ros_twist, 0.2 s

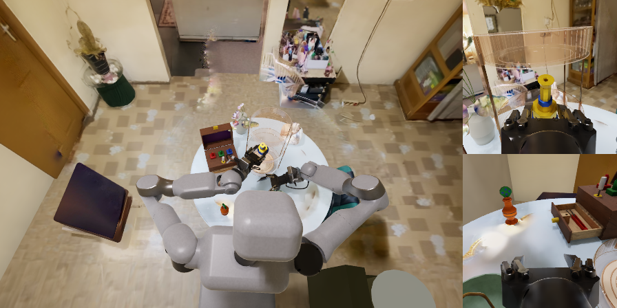R 398 -95 55, -13 82 -55, 99 15 -1, 73. L 530 -93 270, 79 -53 -31, -57 -82 -6, 43. Camera -93 43 1331, 48 2 -88, 5 -100 0

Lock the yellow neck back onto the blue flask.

right_twist: {linear: {x: 0.000, y: 0.000, z: 0.000}, angular: {x: 0.00, y: 0.00, z: 0.00}}
right_gripper: {position: 0.074}
left_twist: {linear: {x: 0.015, y: -0.013, z: -0.007}, angular: {x: 0.29, y: 0.61, z: 0.01}}
left_gripper: {position: 0.000}
